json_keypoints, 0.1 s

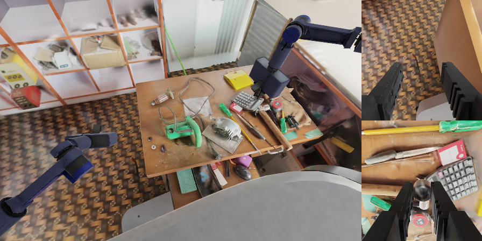R 401 -551 185, 1 0 -100, 100 2 1, 14. L 493 139 112, 55 -18 -82, -31 -95 0, 31. Base. Head -22 56. Camera 43 -29 765, 52 -21 -83, -38 -93 0
{"right": {"points": [400.1, -551.5, 304.9, 383.7, -551.8, 184.8, 417.8, -550.9, 184.9]}, "left": {"points": [427.1, 159.9, 210.0, 484.6, 114.5, 111.6, 500.5, 162.7, 111.8]}, "base": [0.0, 0.0, 0.000], "head": [-0.384, 0.979]}

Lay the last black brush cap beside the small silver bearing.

{"right": {"points": [400.5, -549.4, 304.6, 391.1, -549.5, 184.6, 411.1, -549.0, 184.7]}, "left": {"points": [427.1, 160.1, 210.0, 484.5, 114.6, 111.6, 500.5, 162.9, 111.8]}, "head": [-0.384, 0.977]}
